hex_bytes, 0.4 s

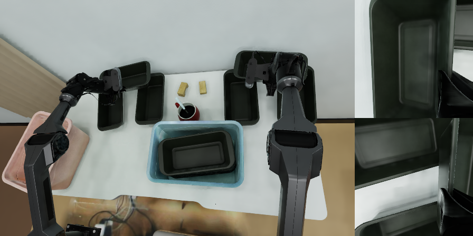R 140 765 436, -9 94 33, 23 -30 93, 7. L -456 765 481, 30 90 32, 8 31 -95, 7. Camera 880, -24 90 37, 97 26 0

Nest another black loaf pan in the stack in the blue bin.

81880276C800800800FFF8E289D65E7F180480BFFF
